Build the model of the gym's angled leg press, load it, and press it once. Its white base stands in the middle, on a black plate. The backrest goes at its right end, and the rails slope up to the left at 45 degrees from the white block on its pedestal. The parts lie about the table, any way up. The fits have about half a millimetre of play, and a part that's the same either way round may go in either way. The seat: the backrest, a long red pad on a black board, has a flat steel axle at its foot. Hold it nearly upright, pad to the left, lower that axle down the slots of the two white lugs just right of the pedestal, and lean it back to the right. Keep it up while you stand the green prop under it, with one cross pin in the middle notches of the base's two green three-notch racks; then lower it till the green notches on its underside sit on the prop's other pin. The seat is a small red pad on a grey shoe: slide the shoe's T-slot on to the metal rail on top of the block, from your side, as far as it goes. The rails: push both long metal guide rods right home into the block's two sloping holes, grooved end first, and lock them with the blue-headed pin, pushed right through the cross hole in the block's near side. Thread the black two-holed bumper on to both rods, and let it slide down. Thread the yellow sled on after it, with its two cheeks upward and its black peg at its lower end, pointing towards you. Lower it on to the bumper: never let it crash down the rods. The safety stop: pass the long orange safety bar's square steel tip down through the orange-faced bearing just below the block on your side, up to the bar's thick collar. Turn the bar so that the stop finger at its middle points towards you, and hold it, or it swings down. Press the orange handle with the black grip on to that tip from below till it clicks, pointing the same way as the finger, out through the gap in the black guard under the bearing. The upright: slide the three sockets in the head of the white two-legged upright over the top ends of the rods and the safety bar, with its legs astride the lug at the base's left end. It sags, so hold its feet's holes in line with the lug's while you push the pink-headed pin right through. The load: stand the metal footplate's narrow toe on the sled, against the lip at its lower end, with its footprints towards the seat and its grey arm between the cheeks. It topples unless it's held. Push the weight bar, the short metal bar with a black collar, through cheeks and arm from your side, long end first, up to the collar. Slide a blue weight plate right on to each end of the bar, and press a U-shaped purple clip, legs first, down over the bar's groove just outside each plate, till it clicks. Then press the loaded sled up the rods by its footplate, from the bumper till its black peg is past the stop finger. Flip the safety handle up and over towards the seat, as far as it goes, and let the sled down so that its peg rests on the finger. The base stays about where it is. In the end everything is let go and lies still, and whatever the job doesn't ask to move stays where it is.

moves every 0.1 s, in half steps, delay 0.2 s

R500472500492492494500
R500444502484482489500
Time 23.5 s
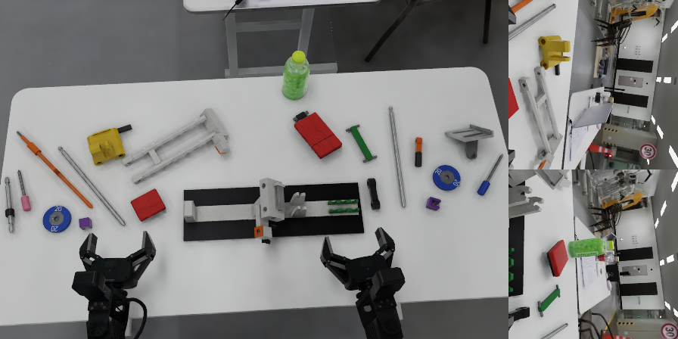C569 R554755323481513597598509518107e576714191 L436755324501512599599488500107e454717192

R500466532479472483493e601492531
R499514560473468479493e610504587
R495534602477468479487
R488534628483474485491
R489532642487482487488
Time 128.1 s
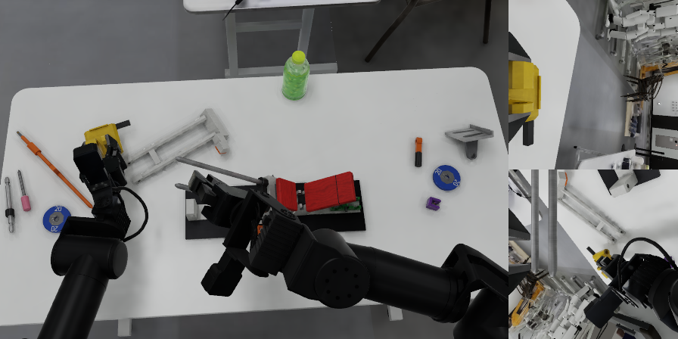C569 R481711331446554565427431498025e591696267 L418760372469535588594500534044e426707244

L494496500
L496496500
hold
hold
hold
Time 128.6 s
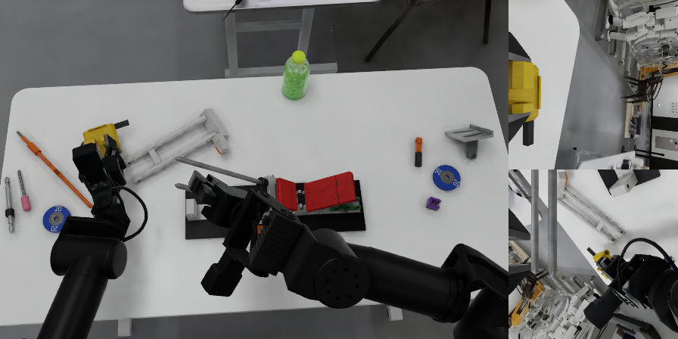C569 R481711331446554565427431498025e591696267 L417759372468534588594500534044e426707244

hold
R537492488498500494500 L504474498496514504490
R573486475497500486500 L508448496490526508490
R605492489497502482500 L516428491485542511490
R616506504497502482500 L529430481481550513490
R633522518495504480500 L537422470479556515490
R639530523495502480500 L548412464479558517490
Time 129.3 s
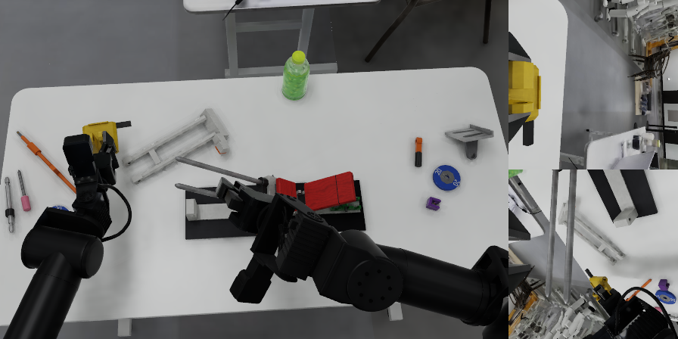C569 R496711328452562563421439500025e603691264 L419750370484541590599507515044e413700240

R641536531497502480505 L554398459479560517490
R641540533497504482505e568458455 L558396455477560517490
R640546537497504482506e556462459 L560394453477560517490
R638550535495504482500 L564392453479560517490
R636554537495504482500 L564394451481560517490
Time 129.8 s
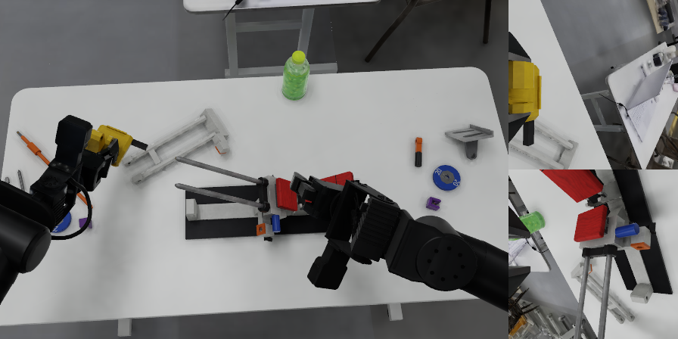C569 R530721334464571560412453504029e623680255 L432729359521560577590518461044e394680239

R634554540495504482500 L564396451479558517490
R634556542495504480500 L564404453479558517490e506446548
R632558542495504480500 L566408455479558517490
R630562542495502480505 L568424457477558517490
R628564544495504480506 L566434463479558517490
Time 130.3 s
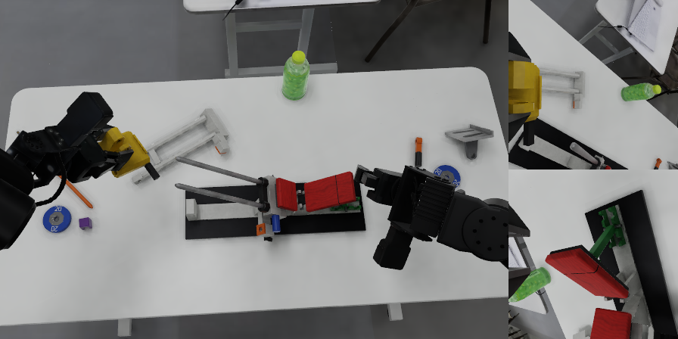C569 R563735343477579557406467508031e630672250 L448706345544578544555516418044e391664247

R624568548493504478500 L553458475481550513490
R614572550493504478500 L545476480481544513490
R594572549493504478500e460528542 L539504488485532511490
R576572546493504476500 L542518494490524508490
R536568544493502482500 L524518495492512504490
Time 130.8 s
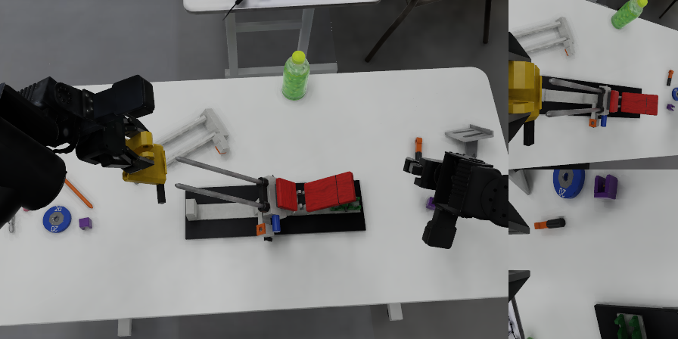C569 R592751353493584554402484511037e628672254 L460695337546588511514504401044e397655259

R512564543495502486500 L508508496
R497536526498500494500
R496510510
R502496504
R500496504
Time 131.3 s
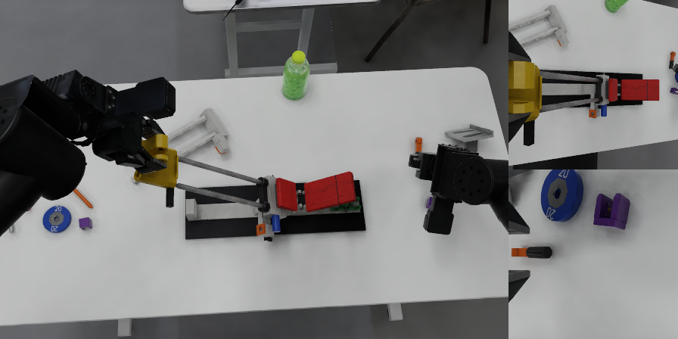C569 R602767362506587550401499513037e616678265 L466697337544590503504501400044e401654264

R500498504
R500498502
hold
hold
hold
